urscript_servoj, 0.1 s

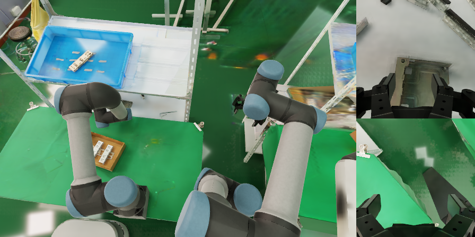R joints -203 -118 117 -88 -91 18, 319 -245 557, -2 -1 -100, -66 -75 3, 85. L joints -164 -24 96 -197 -107 12, 687 504 89, 61 -14 -78, -8 -99 11, 47. Camera -158 37 1311, 51 1 -86, 6 -100 3
servoj([-3.5412, -2.0537, 2.0389, -1.5434, -1.5891, 0.3205]) # right
rq_move(0) # right
servoj([-2.8706, -0.4195, 1.6699, -3.4300, -1.8684, 0.2146]) # left
rq_move(114) # left

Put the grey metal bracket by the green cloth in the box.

servoj([-2.8732, -0.4182, 1.6576, -3.3999, -1.8537, 0.2322]) # left
rq_move(113) # left
